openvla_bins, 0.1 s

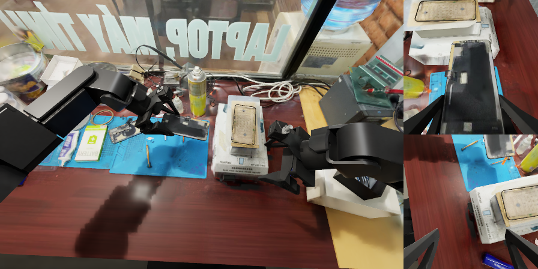R 151 61 414, -56 23 79, 32 -83 47, 84. L -84 -32 519, 70 43 58, -16 87 -46, 66. Base. Camera 630, 0 -49 -87

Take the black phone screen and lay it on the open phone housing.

128 128 127 128 128 128 218 118 127 133 127 125 121 65 128 128 128
